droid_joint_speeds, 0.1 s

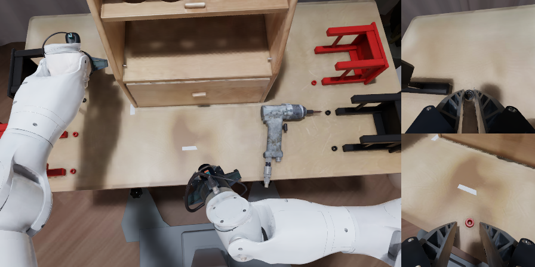R joints -58 -49 4 -126 83 21 -70, 306 -5 26, 56 24 -79, 40 -92 0, 33. L joints 29 -62 -22 -40 -78 41 24, 660 329 34, 53 20 -82, 10 -98 -17, 14. Camera 191 2 771, 29 -1 -96, -8 -100 -1

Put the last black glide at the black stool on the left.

[-0.01, 0.01, -0.01, -0.02, 0.00, 0.00, 0.01, 0.63, -0.01, -0.02, 0.00, -0.01, 0.00, 0.00, 0.00, 1.00]
